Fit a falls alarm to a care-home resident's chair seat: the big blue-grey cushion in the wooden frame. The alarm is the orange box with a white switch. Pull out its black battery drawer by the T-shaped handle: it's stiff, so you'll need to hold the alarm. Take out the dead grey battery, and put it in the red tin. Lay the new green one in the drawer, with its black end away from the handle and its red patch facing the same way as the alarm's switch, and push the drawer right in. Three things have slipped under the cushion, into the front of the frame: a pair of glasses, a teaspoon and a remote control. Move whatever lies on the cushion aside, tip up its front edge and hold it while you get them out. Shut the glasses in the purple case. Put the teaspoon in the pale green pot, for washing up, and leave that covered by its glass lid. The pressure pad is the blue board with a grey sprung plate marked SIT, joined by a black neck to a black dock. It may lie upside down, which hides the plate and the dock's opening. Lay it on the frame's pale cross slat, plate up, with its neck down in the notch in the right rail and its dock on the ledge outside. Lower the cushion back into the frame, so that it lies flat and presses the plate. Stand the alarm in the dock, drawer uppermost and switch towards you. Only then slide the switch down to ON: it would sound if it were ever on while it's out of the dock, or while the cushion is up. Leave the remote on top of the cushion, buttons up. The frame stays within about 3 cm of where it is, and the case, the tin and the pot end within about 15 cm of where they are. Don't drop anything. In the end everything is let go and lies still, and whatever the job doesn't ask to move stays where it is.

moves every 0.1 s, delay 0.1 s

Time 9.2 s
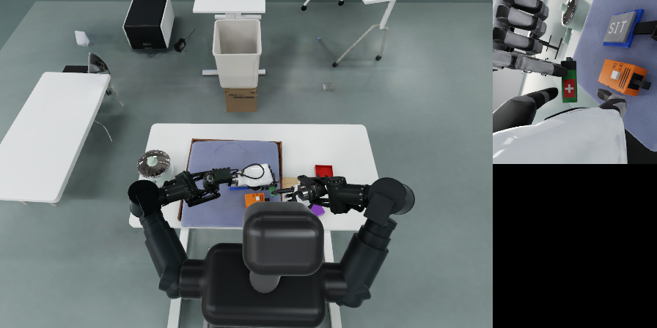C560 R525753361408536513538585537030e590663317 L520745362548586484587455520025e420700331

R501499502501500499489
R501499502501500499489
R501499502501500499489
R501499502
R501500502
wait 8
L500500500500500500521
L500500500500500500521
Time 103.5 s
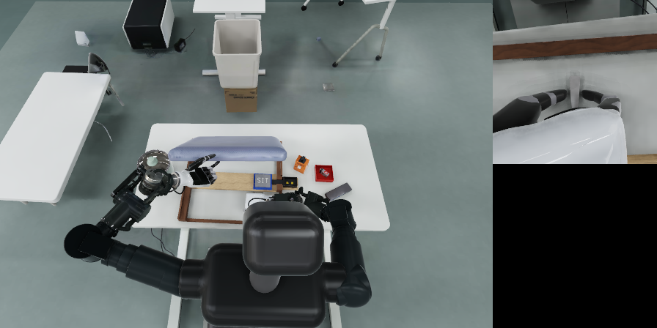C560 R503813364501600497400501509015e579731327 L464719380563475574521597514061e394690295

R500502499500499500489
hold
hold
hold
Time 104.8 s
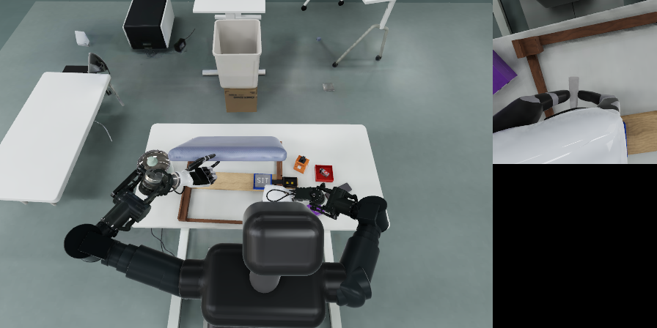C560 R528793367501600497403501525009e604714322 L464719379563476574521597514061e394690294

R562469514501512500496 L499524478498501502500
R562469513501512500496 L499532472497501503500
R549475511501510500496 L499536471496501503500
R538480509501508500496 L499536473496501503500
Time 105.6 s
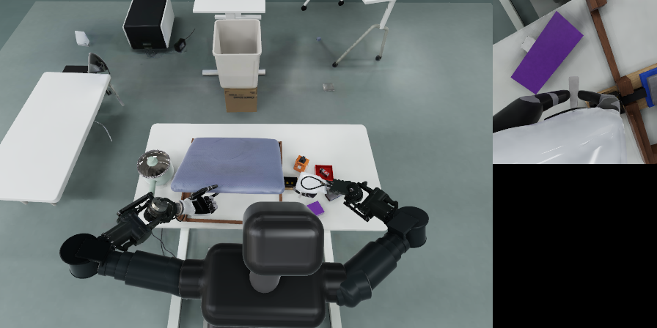C560 R556780372500600497409501542009e618703310 L464747359567488573513599505062e392692288

R500498501 L502542481496502503500
R500498501 L503543483496501503500
R499498501 L502543484496501503500
R499498501 L502544486496502503500
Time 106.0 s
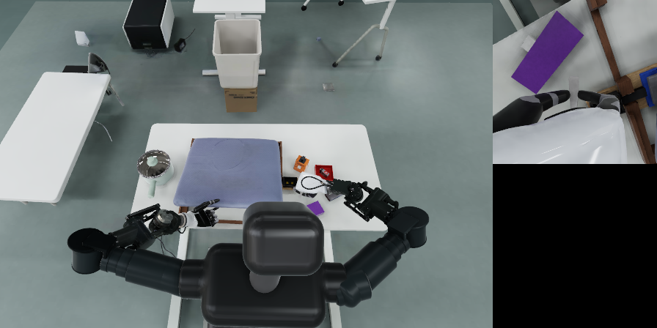C560 R556780373500600497410501543009e618703310 L464762353568494573509600501062e392695292

L502545489496502502500
L502545491496502502500
L501545493496501503500
L502543495497501503500
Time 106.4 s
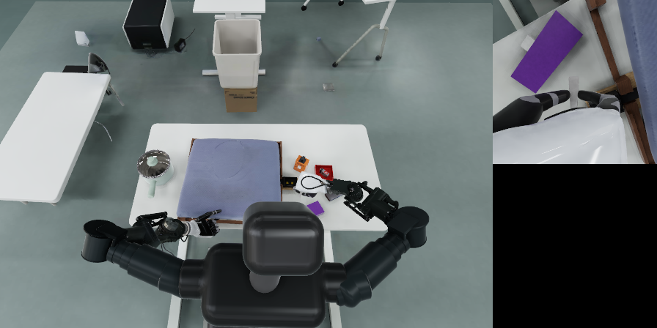C560 R556779373500600497409501542009e618703310 L464783349570501572504600495062e394703301

L503534496498502502500
L503525497498502502500
L502518499
L501515499499500501500
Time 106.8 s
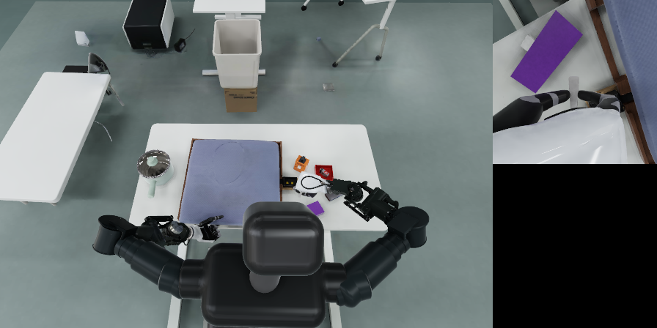C560 R556779373500600498409501542009e618703310 L465793349571505570501600493062e397710306

L500509489
L500505478
Re498495503 L500503468
Re498495503 L499501465
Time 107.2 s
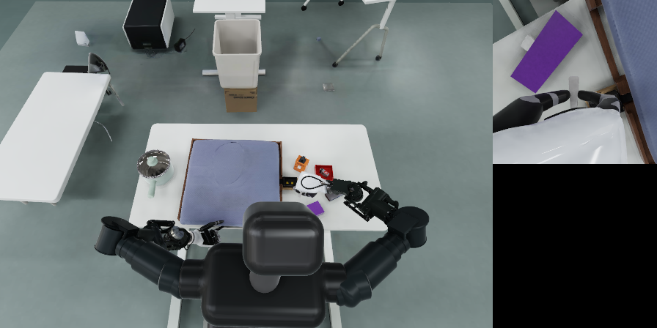C560 R556780373500600497410501543009e618702310 L465796343571505571500600493062e397712306

R498497503 L499501479
L500501493
R501503498
R502502499
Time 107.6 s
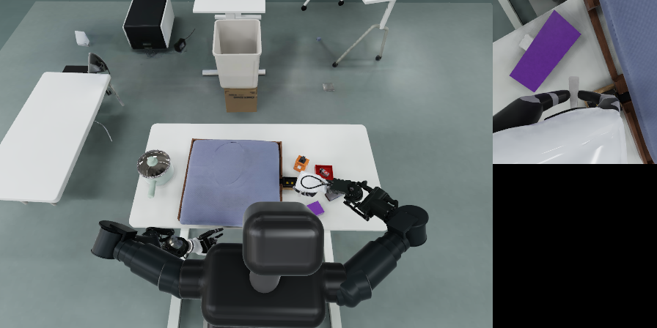C560 R556779373500600498409501542009e618702310 L464797336571506571500600492062e395712303

hold
hold
hold
hold
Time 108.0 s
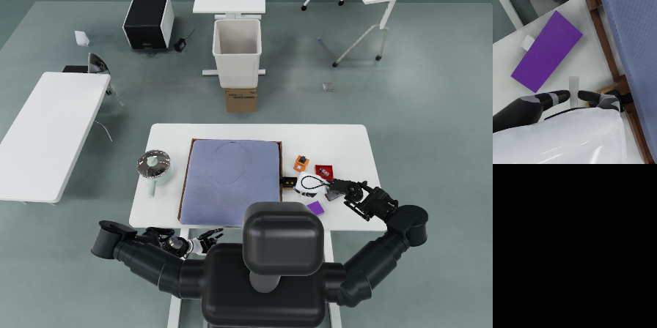C560 R556779373500600498409501542009e618701310 L465797336571506571500600492062e395710302

L494492491500502501500
L489485482500504503500
L467480494503509509500
L449476508505515514500
L438475518507515517495
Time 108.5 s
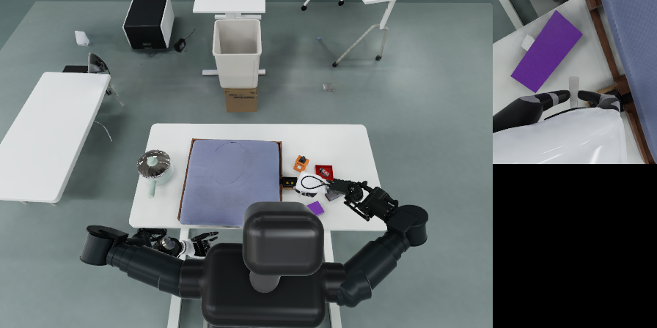C560 R556779373500600498409501543009e618701311 L454788333580512558488599495062e392701294

L439474519508515516495
L441474519508515516500
L441473520508515516500
L445474524509517516495
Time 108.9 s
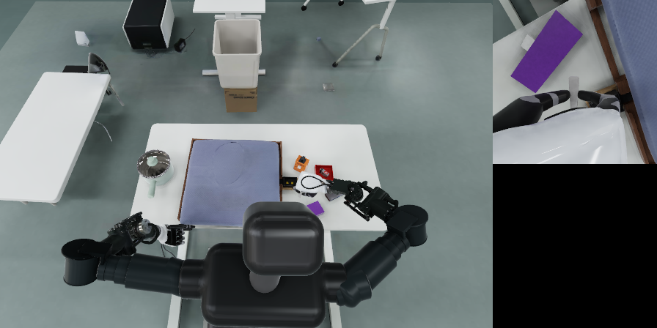C560 R556779373500600498409501543009e618701311 L431777340588527539466594511061e391691283

L447476529510519517495
L452479535511522519500
L455480540510524520500
L454476550512530525500e512480542
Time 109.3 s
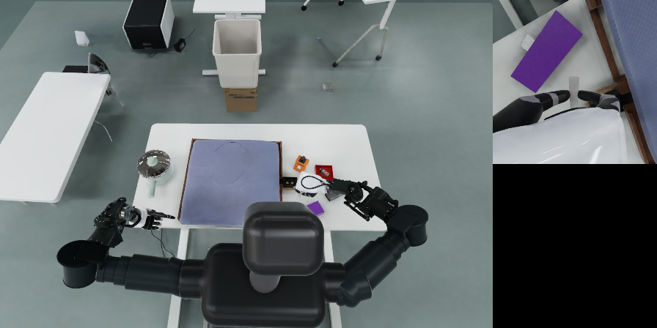C560 R556779373500600498409501543009e618701311 L413769351588545515453580537056e393689286

L458475556515528524500
L467481547512527523500
L470484544511527524500
L474484543510527524500
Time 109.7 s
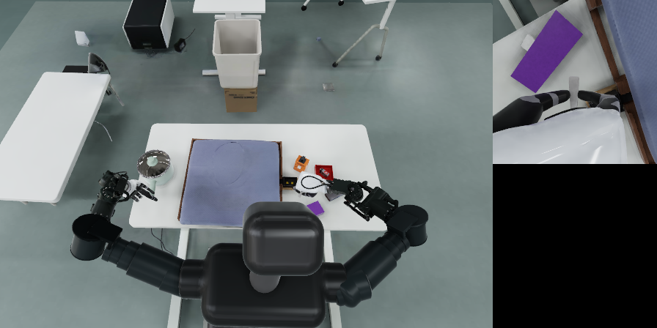C560 R556779373500600498409501543009e618701311 L400760372568573493452551571056e398683300

L476484540509525525500
L482489541509525525500
L486495543510525525500
L492505545510525525500
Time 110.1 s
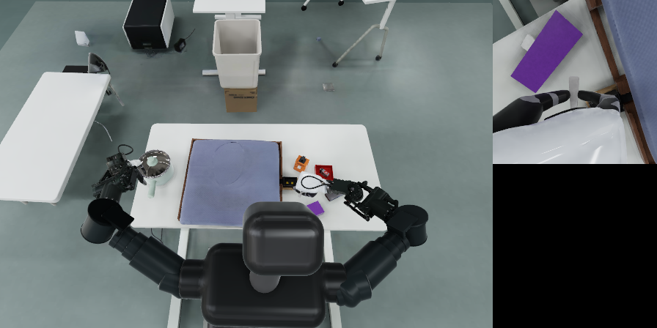C560 R556779373500600498409501543009e618701311 L393756388530594486470524592056e404683310

L494512546510525526500
L498518548509525526500
L500522549509524525500
L501519538507519520500
